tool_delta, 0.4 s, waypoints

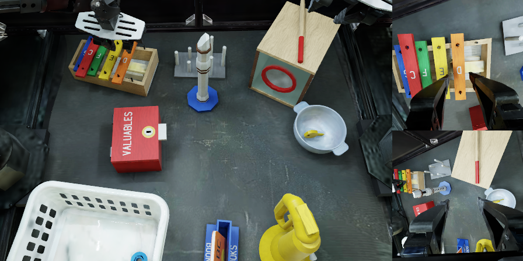R 222 439 449, -25 87 42, 92 35 -17, 45. L -189 667 564, 5 96 26, 97 0 -22, 32. Camera 770, 0 89 45, 100 1 0

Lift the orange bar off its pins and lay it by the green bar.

R500500500500500500500 L495501517500500500499
